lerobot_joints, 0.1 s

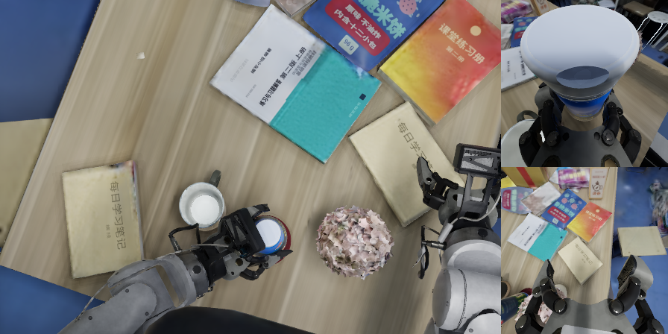R joints -89 -80 93 -127 -77 -4 63, 459 -243 238, 82 12 -55, 16 -99 2, 121. L joints 114 -77 -63 -116 96 -14 -11, 281 -5 133, 66 -65 -38, -70 -72 0, 69. Camera 221 18 1175, 14 5 -99, 31 -95 0
{"right_j1.pos": -88.9, "right_j2.pos": -79.7, "right_j3.pos": 93.0, "right_j4.pos": -127.2, "right_j5.pos": -77.3, "right_j6.pos": -4.2, "right_j7.pos": 62.7, "right_grip.pos": 100, "left_j1.pos": 114.2, "left_j2.pos": -76.8, "left_j3.pos": -63.1, "left_j4.pos": -116.2, "left_j5.pos": 96.3, "left_j6.pos": -14.2, "left_j7.pos": -11.3, "left_grip.pos": 58}

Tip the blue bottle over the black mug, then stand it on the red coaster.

{"right_j1.pos": -88.9, "right_j2.pos": -79.7, "right_j3.pos": 93.0, "right_j4.pos": -127.2, "right_j5.pos": -77.3, "right_j6.pos": -4.2, "right_j7.pos": 62.7, "right_grip.pos": 100, "left_j1.pos": 113.8, "left_j2.pos": -76.9, "left_j3.pos": -62.9, "left_j4.pos": -114.9, "left_j5.pos": 96.6, "left_j6.pos": -14.1, "left_j7.pos": -10.3, "left_grip.pos": 25}
